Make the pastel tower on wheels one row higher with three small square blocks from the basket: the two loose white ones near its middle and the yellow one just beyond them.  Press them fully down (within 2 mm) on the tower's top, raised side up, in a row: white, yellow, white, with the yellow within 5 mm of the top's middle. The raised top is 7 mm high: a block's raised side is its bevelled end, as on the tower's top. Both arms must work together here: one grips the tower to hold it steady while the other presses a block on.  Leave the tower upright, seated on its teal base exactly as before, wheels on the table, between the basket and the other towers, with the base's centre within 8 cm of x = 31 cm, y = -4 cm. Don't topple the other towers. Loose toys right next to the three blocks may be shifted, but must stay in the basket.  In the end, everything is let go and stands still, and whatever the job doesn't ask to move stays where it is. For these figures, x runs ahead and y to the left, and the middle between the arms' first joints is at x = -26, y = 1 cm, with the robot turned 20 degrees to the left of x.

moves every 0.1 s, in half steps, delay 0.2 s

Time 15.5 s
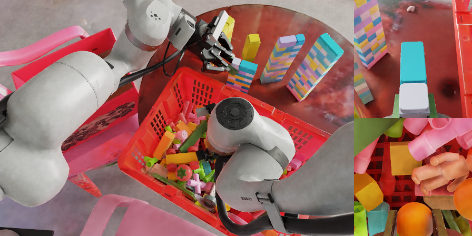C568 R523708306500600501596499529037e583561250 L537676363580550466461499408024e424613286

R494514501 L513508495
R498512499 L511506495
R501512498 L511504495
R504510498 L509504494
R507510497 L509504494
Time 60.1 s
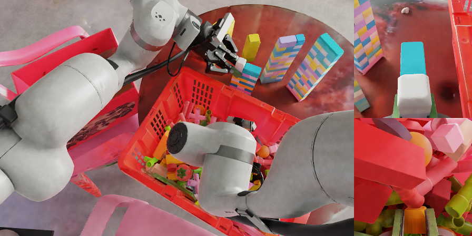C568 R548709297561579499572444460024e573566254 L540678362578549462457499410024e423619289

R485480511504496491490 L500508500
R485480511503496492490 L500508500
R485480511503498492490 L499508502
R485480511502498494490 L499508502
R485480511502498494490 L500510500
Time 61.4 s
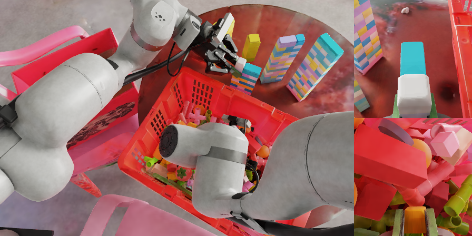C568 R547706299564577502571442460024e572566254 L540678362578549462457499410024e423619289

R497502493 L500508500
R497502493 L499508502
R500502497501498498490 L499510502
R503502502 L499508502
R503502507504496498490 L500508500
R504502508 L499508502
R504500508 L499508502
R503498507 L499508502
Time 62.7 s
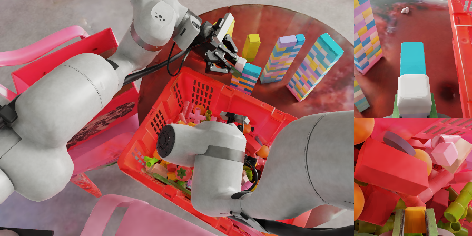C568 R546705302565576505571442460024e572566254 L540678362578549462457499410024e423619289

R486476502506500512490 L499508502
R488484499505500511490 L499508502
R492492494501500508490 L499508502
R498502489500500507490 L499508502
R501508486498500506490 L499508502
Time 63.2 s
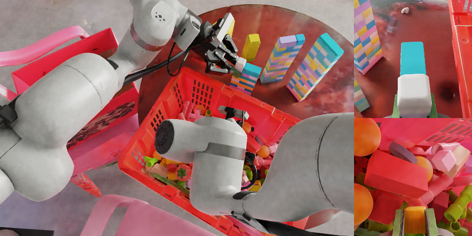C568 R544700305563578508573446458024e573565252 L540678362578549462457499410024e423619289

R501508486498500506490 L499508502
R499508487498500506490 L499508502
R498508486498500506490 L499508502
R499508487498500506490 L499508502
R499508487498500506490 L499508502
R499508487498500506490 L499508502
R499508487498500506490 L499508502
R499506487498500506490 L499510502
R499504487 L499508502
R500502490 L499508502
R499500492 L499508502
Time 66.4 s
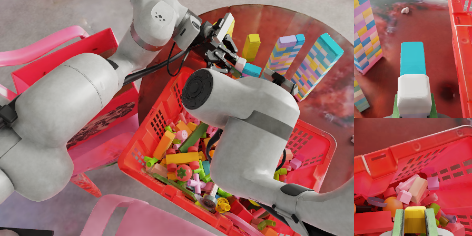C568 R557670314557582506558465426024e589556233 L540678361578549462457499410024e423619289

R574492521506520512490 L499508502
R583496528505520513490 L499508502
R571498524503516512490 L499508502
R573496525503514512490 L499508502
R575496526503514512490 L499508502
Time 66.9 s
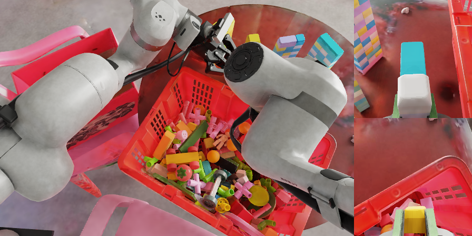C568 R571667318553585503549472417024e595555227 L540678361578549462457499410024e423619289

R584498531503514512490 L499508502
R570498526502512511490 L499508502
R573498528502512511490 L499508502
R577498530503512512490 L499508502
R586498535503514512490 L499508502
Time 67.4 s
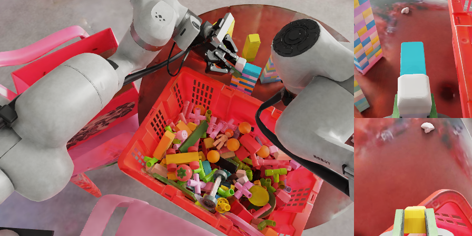C568 R585666323547588500542478412024e598555224 L540678361578549462457499410024e423619289

R572500527502510511490 L499508502
R575502526502512511490 L499508502
R575504529503512512490 L499508502
R584508533503516512490 L499508502
R569508527502512511490 L499508502
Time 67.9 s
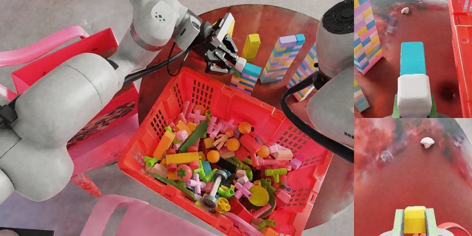C568 R599665328541591499535483408023e601555224 L540678361578549462457499410024e423619289

R569522527503514510490 L499508502
R567536531505516511490 L499508502
R573550535505518511490 L499508502
R561548532503514507490 L499508502
R550564526502514504490 L499508502
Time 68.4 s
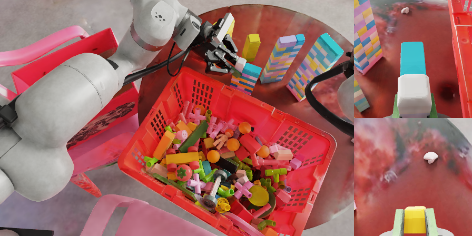C568 R612667332535594499527489404023e602555225 L540678361578549462457499410024e423619289

R539580525503514502490 L499508502
R537594524506516502490 L499508502
R532582521504514501490 L499508502
R528586515504512498490 L499508502
R522590514504512495490 L499508502
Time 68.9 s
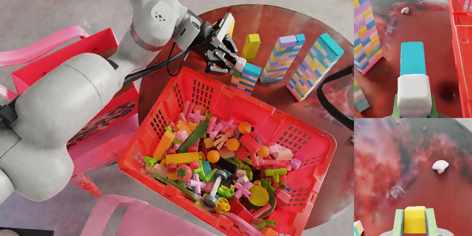C568 R619678336531595500518494402023e602556233 L540678361578549462457499410024e423619289

R518600513505512494490 L499508502
R516586509505510494490 L499508502
R516590509505510494490 L499508502
R516594509505510494490 L499508502
R516596509505510494490 L499508502
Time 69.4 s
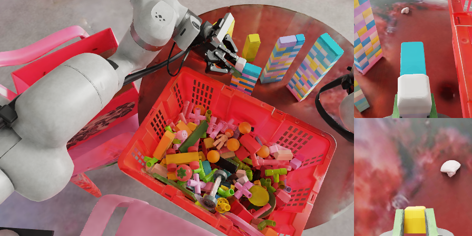C568 R621692336531595501512498401023e601557243 L540678361578549462457499410024e423619289

R516582509504508495490 L499508502
R515574511504506495490 L499508502
R515562511504506495490 L499508502
R516556512504504495490 L499508502
R515548513504504495490 L499508502
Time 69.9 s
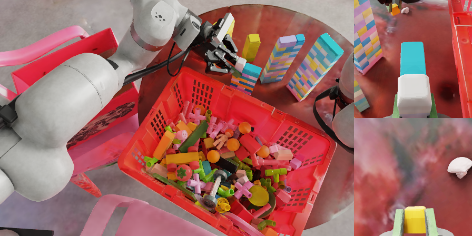C568 R621706336532595502506500400023e600561253 L540678361578549462457499410024e423619289

R513544512 L499508502
R512538514 L499508502
R511534515 L499508502
R511532515 L499508502
R511534515 L499508502
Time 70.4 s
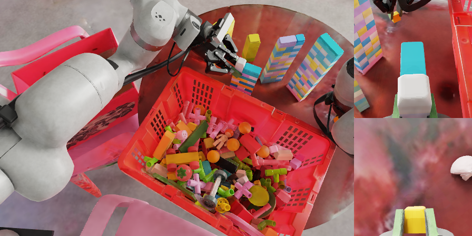C568 R621712336533594503504502400023e600563259 L540678361578549462457499410024e423619289

R511534515 L499508502
R512530514 L499508502
R511524515 L499508502
R509518514 L499508502
R509514514 L499508502
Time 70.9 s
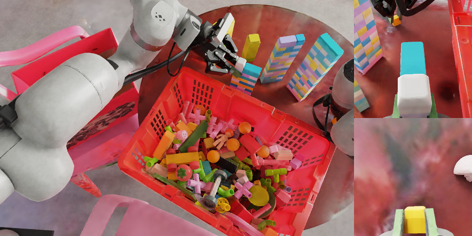C568 R622715336533594503504502400023e600564261 L540678361578549462457499410024e423619289

R509514514 L499508502
R509514511 L499508502
R509514511 L499508502
R509514511 L499508502
R509514511 L499508502
R509514511 L499508502
R507512510 L499508502
R504510508 L499508502
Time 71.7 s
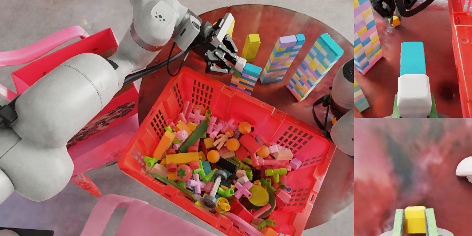C568 R622716336533594503504502400023e600565262 L540678361578549462457499410024e423619289

R502510504 L499508502
R502510501 L499508502
R500510500 L499508502
R501510498 L499508502
R501510498 L499508502
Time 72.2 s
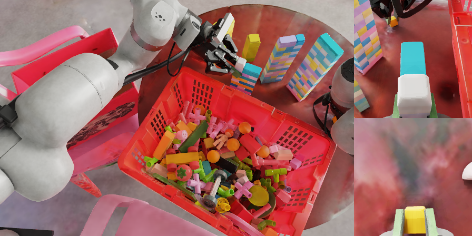C568 R623716338534594504504503400023e599565263 L540678361578549462457499410024e423619289

R500504500498500499524 L499508502
R500500500500500500524 L499508502
R500488500500500500524 L499508502
R500478500500500500514 L499508502
R500470500500500507500 L499508502
R501466498499500512500 L499508502
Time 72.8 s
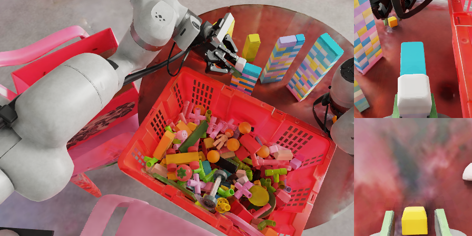C568 R623716338535594504504503400047e600566264 L540678361578549462457499410024e423619289

R502470494497500525500 L499508502
R505474494496500536500 L499508502
R507480490496498546500 L499508502
R507484487498496550500 L499508502
R507484487500496552500 L499508502
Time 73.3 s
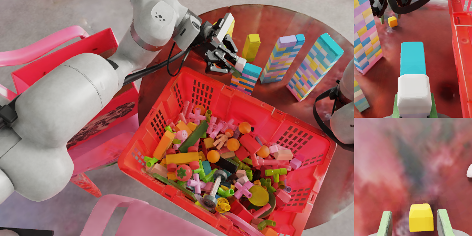C568 R623715340524597502502501400047e602565263 L540678361578549462457499410024e423619289

R504484488500496552500 L499508502
R503482490499496553500 L499508502
R499482492498496555500 L499508502
R497482498498496555500 L499508502
R496486502499496556500 L499508502
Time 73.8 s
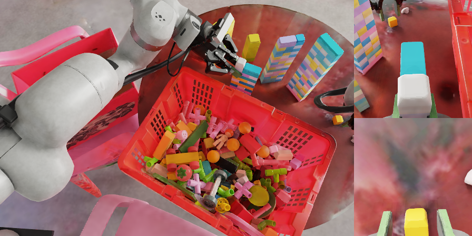C568 R625715338492600501501501400047e609565262 L540678361578549462457499410024e423619289

R494490505499496556500 L499508502
R494492508500496554500 L499508502
R489498512502496546500 L499508502
R485502514502496538500 L499508502
R478504514503496527500 L499508502
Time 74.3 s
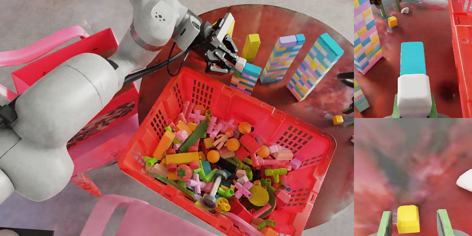C568 R627714336463593498501498400047e617567263 L540678361578549462457499410024e423619289

R473504513503498520500 L499508502
R472502512505498513500 L499508502
R473498510505498511500 L499508502
R476498510505498511500 L499508502
R480498510506500509500 L499508502
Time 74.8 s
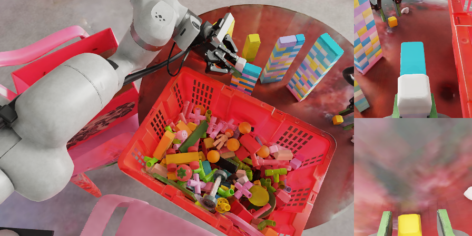C568 R625718336453588496502497400047e622571267 L540678361578549462457499410024e423619289

R483496510506500509500 L499508502
R487492511507500507500 L499508502
R492488511505500506500 L499508502
R492488511506500505500 L499508502
R492488511506500505500 L499508502
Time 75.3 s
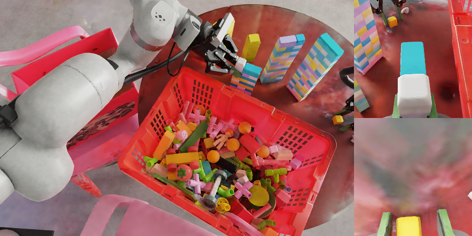C568 R624720336452588496503497400047e623572268 L540678361578549462457499410024e423619289

R490488510505500506500 L499508502
R490488510505500506500 L499508502
R490488510505500506500 L499508502
R490488510505500506500 L499508502
R490488510505500506500 L499508502
R493488507505500506500 L499508502
R498490503 L499508502
R500492500 L499508502
R498494499 L499508502
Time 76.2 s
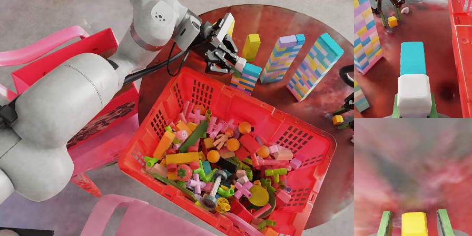C568 R623719338451587498503499400047e623572268 L540678361578549462457499410024e423619289

R497494498 L499508502
R497494498 L499508502
R497494498 L499508502
R497494498 L499508502
R497494498 L499508502
R497494498 L499508502
R500494497 L499508502
R500496497 L499508502
R501496498 L499508502
R500496500 L499508502
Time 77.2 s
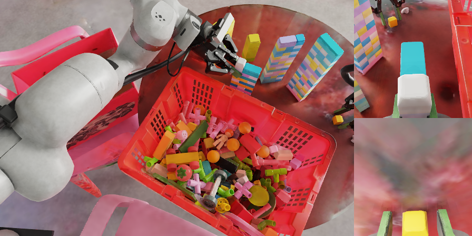C568 R623719338450587498503500400047e623572268 L540678361578549462457499410024e423619289

R498496499 L499508502
R498496499 L499508502
L499508502
L499508502
L499508502
L499508502
L499508502
L499508502
L499508502
L499508502
L499508502
L499508502
L499508502
L499508502
L499508502
L499508502
R501502498498500499460 L499508502
R501502498498500499460 L499508502
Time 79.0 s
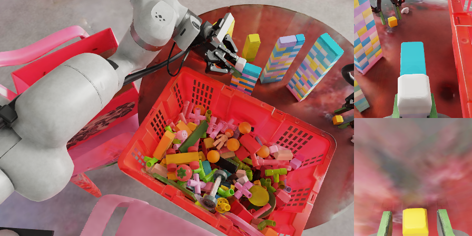C568 R623718338450586499503500400047e623572268 L540678361578549462457499410024e423619289

R501500498498500499460 L499508502
R501500498498500499469 L499508502
R501502498498500499478 L499508502
R501502498498500499478 L499508502
R501502498498500499478 L499508502
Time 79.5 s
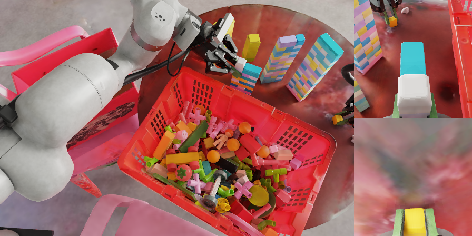C568 R623718338450586498503500400023e623572267 L540678361578549462457499410024e423619289

L499508502
L499508502
L499508502
L499508502
R499490494507494497490 L499508502
R496478492512488497490 L499508502
R494458488522476494490 L499508502
R490442483530468492490 L499508502
R488430482537464490490 L499508502
R488424479541462488490 L499508502
R489424475544462487490 L499508502
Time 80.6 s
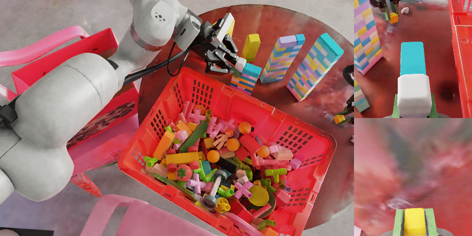C568 R622713337451587500515508401023e620569263 L540678361578549462457499410024e423619289

R490424473544460487490 L499508502
R491426471544460487490 L499508502
R493428473544460487490 L499508502
R491428474544460487490 L499508502
R491428474542460486490 L499508502
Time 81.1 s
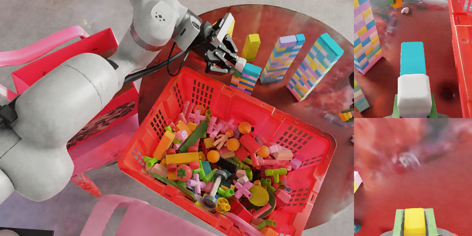C568 R619699334454588510539531413023e612560250 L540678361578549462457499410024e423619289

R490426473542460486490 L499508502
R488424472541458488490 L499508502
R485426472543458489490 L499508502
R486428475543458489490 L499508502
R484432478543460489490 L499508502
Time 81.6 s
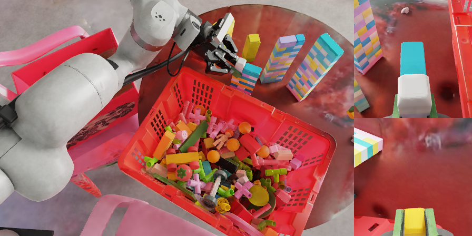C568 R617686331455587520561546436023e602556235 L540678361578549462457499410024e423619289

R480434483543460489490 L499508502
R472438487544460490490 L499508502
R466440493544458490490 L499508502
R461446496544458490490 L499508502
R458450500541458490490 L499508502
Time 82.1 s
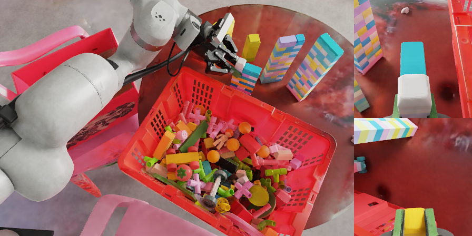C568 R613674329453583530577555467023e595555222 L540678361578549462457499410024e423619289

R454454506541460490490 L499508502
R451458509543460492490 L499508502
R447462516543460492490 L499508502
R443468518543460492490 L499508502
R439472523544460490490 L499508502
